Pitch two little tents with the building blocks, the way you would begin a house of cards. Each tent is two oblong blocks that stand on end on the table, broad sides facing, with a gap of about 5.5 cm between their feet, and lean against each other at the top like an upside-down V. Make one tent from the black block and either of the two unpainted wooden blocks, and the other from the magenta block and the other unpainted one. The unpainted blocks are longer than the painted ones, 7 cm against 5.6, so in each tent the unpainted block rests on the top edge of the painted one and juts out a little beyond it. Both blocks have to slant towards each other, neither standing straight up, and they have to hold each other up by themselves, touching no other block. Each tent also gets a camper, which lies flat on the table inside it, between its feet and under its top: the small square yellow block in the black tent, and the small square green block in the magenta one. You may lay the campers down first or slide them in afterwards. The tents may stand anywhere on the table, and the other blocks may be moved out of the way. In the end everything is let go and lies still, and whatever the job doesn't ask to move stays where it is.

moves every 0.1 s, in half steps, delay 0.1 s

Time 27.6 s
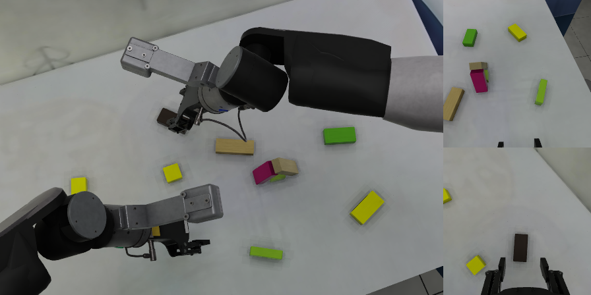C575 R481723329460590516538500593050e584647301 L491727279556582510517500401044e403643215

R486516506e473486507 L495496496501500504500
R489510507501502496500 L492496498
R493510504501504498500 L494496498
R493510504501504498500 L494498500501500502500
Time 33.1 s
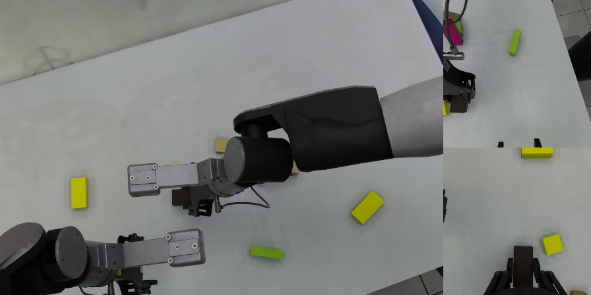C575 R485737292462592498494500600027e584645302 L471723263530595504512500401044e399634203

R499516496 L491500495499500502500
R499516498 L491500495
R498514499 L492498498499500502500
R498512499502498501490 L494498498
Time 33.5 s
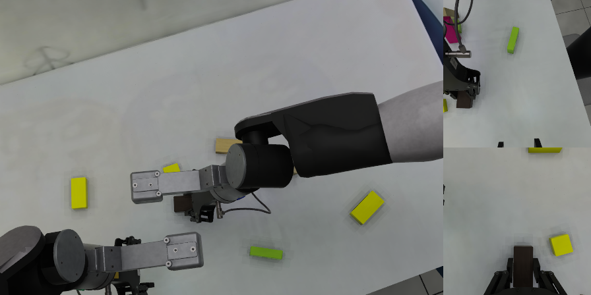C575 R485740290462592497493501600027e584647302 L470723262529596504512500401044e399633202

R498510499 L494500498
R496510499 L493500496499500502500
R496510499 L495500496
R498506499 L496500499
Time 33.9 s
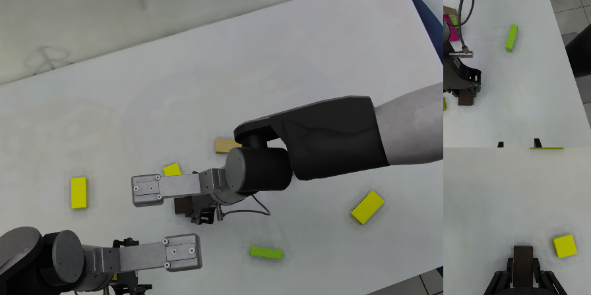C575 R485743290462592497493500600027e583648301 L469723262528596503512500401044e399633201

R498502499
hold
hold
R500500500500498500517
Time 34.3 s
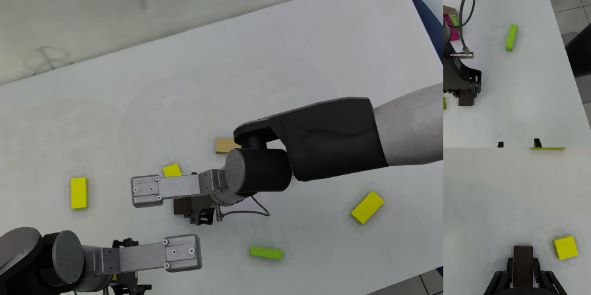C575 R485743290462592497493500600027e583648301 L469723262528596503512500401044e399633201

R500500500500498500517
R499500502499500502513
R497498503
hold
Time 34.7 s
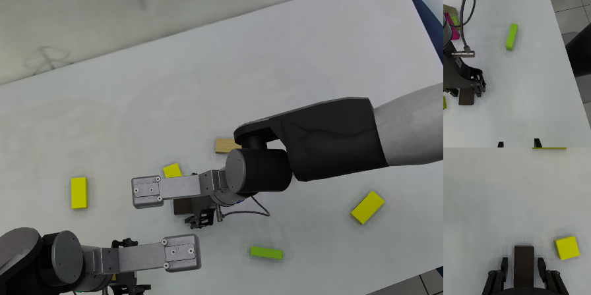C575 R485743290462592497492500600043e583648301 L469723262528596503512500401044e399633201

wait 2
R499474502
R501450502
R518440530503504489500
R539446558502508478500
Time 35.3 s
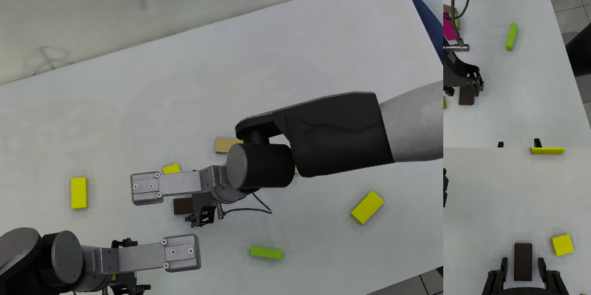C575 R487737291466594497493501600043e584644302 L469723262528596503512500401044e399633201

R540458568504508478500
R540472568504508478500
R535482552502508480500
R529486548501508482500e475450507
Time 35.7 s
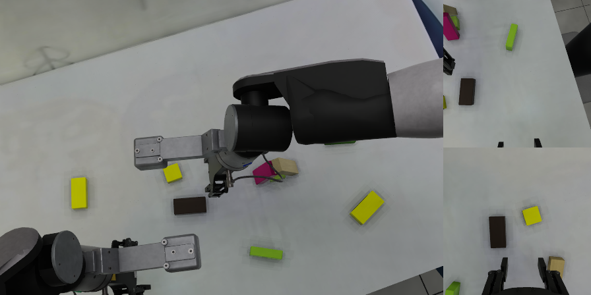C575 R495731303479598500498500600043e583637303 L469723262528596503512500401044e399633201

R529490542501506484500e473446507
R525488547503504484500
R521492535502504488500
R512496522502502492500
